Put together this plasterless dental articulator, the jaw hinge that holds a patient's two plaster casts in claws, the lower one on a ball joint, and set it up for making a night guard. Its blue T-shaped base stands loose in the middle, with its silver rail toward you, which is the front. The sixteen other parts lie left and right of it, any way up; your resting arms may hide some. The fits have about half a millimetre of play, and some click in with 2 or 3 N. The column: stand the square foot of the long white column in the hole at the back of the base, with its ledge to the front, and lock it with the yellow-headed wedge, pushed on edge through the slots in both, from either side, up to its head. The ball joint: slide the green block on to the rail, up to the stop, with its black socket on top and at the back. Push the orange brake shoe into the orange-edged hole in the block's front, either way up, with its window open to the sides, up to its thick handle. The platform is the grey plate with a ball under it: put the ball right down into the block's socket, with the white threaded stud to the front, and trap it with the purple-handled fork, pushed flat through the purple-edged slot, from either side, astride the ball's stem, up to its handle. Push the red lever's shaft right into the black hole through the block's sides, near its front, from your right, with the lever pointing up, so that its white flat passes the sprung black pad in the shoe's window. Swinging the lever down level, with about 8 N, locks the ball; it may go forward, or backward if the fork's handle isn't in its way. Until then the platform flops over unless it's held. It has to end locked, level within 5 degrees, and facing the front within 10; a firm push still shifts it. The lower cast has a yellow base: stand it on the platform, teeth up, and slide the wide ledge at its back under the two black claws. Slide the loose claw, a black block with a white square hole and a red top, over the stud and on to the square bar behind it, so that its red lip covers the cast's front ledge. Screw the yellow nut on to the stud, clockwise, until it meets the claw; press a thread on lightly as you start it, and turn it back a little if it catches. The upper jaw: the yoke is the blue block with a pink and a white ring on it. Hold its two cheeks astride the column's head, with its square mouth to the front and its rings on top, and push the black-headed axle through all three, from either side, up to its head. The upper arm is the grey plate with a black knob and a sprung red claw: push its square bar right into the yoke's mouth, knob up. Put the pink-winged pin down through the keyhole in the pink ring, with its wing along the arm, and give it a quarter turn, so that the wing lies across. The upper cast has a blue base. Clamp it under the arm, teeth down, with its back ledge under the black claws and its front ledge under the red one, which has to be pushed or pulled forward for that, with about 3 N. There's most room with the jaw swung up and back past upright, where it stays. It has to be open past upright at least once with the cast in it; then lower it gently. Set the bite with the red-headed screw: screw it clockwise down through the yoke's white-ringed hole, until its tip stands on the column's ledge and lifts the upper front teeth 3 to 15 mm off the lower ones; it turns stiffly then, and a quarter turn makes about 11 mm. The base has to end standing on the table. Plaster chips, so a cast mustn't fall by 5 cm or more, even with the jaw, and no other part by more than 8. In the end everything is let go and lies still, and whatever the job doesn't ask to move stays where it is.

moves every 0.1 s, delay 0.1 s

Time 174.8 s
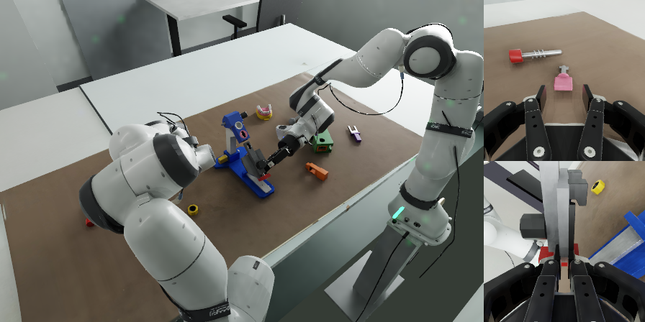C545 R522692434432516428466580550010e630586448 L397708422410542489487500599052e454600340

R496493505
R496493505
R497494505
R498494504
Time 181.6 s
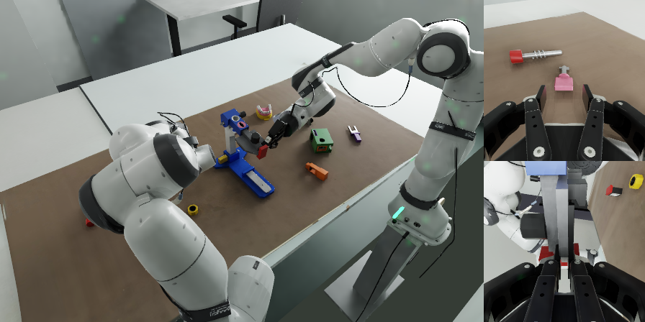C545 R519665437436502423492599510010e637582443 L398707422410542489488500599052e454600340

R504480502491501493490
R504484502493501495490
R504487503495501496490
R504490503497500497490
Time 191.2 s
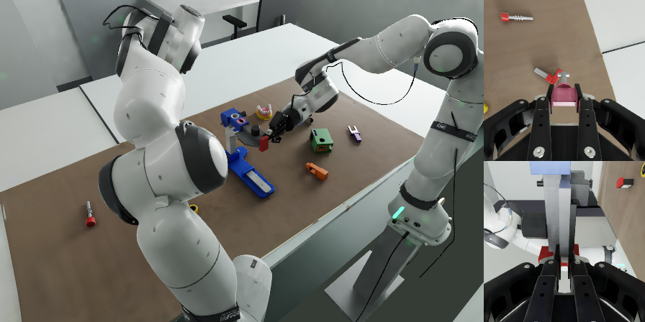C545 R520658437436499423500600500010e639581441 L429639456453588503469480593030e467590336

L533483517503496483490
L520494514502496486490
L521496514502495486490
L525496514502494485490
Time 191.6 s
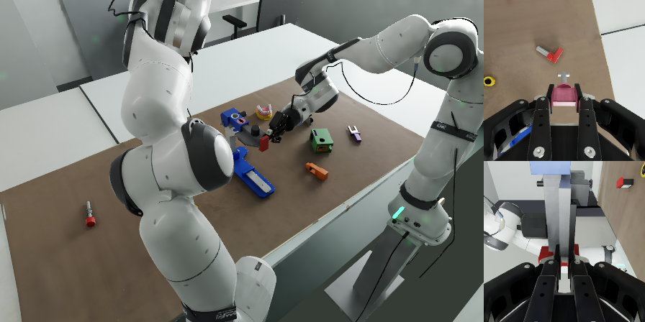C545 R520658437436499423500600500010e639581441 L441630460462592506466480592030e470591339

L532492515502493484490
L524494512501494486490
L526495511501494486490
L528497511501494485490
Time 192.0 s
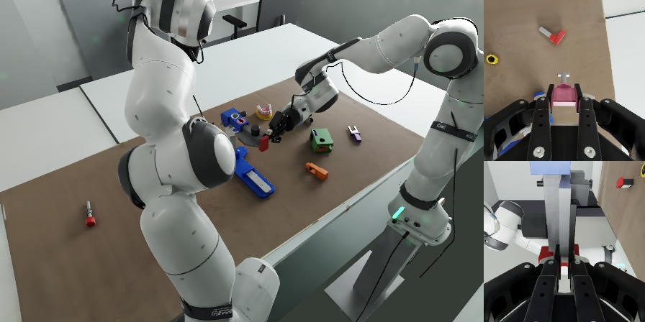C545 R520658437436499423500600500010e639581441 L452625462472596508461481590030e471593343

L533497511501493483490
L525499510501494486490
L527501509500494485490
L530504507500494484490
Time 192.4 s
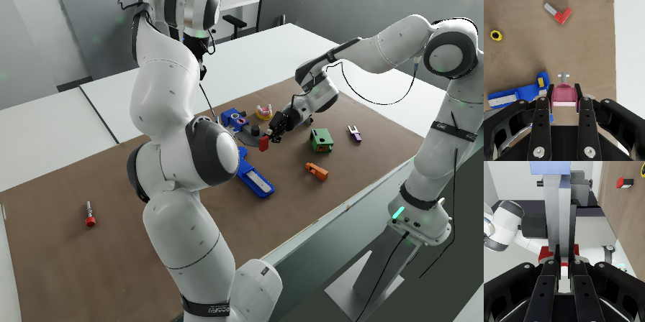C545 R520658437436499423500600500010e639581441 L463621464482598510456483588030e472594346

L536504506500493482490
L526506506500494485490
L527509503500494485490
L530513501500493483490
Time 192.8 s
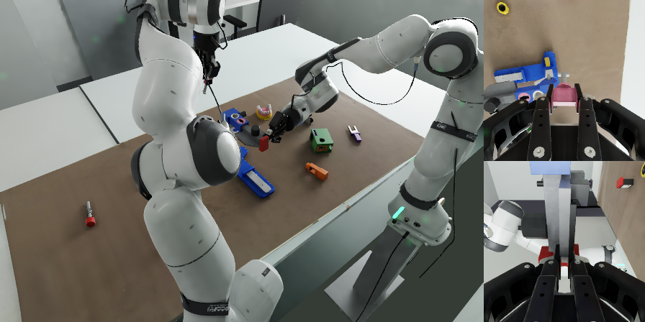C545 R520658437436499423500600500010e639581441 L475619465494599511451487586030e473594347

L535516500501492481490
L522517499500493486490
L519523494500493487490
L520526489500493487490
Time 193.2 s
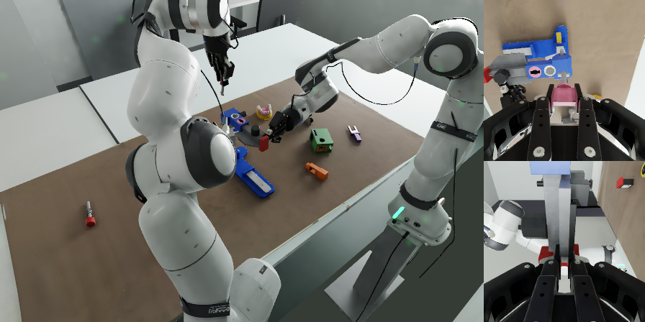C545 R520658437436499423500600500010e639581441 L488621465510599513446494584030e471593344

L521528485500493487490
L512526485499493491490
L506525485499494495490
L503522488499495498490
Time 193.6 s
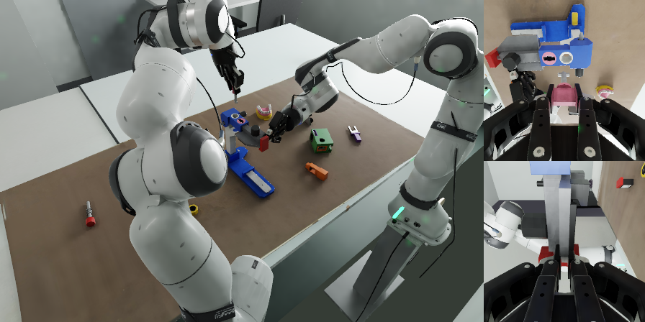C545 R520658437436499423500600500010e639581441 L497626462522596514444501583030e468591338

L502518490499496499490
L500515491500496499490
L498511493500496499490
L495508495500497499490
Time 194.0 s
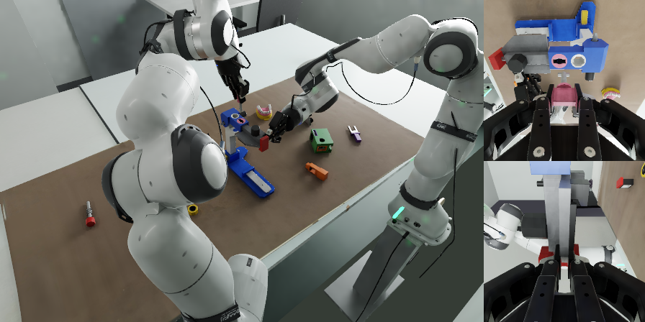C545 R520658437436499423500600500010e639581441 L501632458524596514443503582030e468588333

L494506496500497500490
L494505497500497500490
L495504497501497499490
L495503497501497499490
